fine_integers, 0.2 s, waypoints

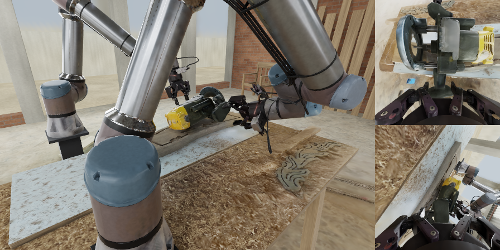R 522 -164 146, -9 94 -32, -52 23 82, 88. L 520 148 140, 14 -26 -95, -99 -5 -13, 66. Camera -92 -663 399, 58 73 -36, 78 -63 -1
52155,-16415,14614,-7188,22673,16633,8760,52013,14774,13951,21665,-20977,4385,6567

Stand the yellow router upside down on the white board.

51963,-15486,14560,-7184,22674,16642,8760,52127,14375,13176,21652,-20989,4406,6521
